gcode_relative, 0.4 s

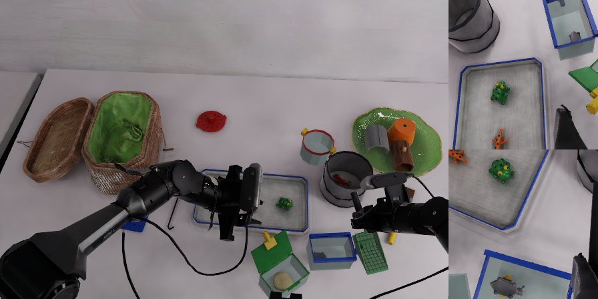R 270 -212 129, 46 37 -81, 38 -90 -20, 14. L 227 21 198, 17 -67 -73, -95 7 -29, 34. Camera -217 56 957, 62 4 -78, 6 -100 0

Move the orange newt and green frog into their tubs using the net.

T1 G91 G1 X-10.2 Y33.4 Z4.2 A-2.0 B-5.5 C14.9 S0.0
T2 G91 G1 X21.4 Y-33.3 Z-0.6 A3.8 B-2.4 C-11.8 S33.5
